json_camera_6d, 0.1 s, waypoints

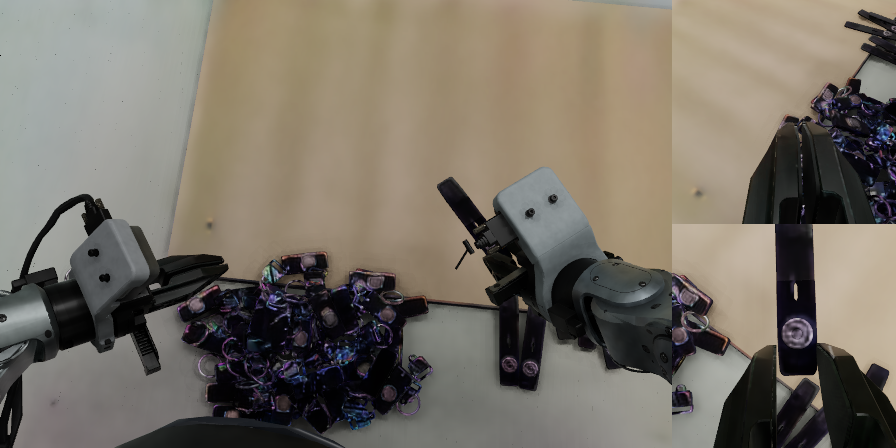R 146 28 609, -31 -20 93, 86 -47 19, 17. L -101 37 578, 83 -26 50, 45 84 -32, 2. Camera 695, 0 -33 -94
{"right": {"position": [0.146, 0.028, 0.609], "rotation": [-0.404, -0.859, -0.316, 0.861, -0.473, 0.186], "gripper": 0.017}, "left": {"position": [-0.101, 0.037, 0.578], "rotation": [0.334, -0.486, -0.808, 0.448, 0.836, -0.317], "gripper": 0.002}}

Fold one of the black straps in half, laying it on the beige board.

{"right": {"position": [0.146, 0.021, 0.604], "rotation": [-0.394, -0.855, -0.338, 0.868, -0.467, 0.170], "gripper": 0.000}, "left": {"position": [-0.101, 0.037, 0.578], "rotation": [0.334, -0.484, -0.809, 0.448, 0.836, -0.316], "gripper": 0.001}}
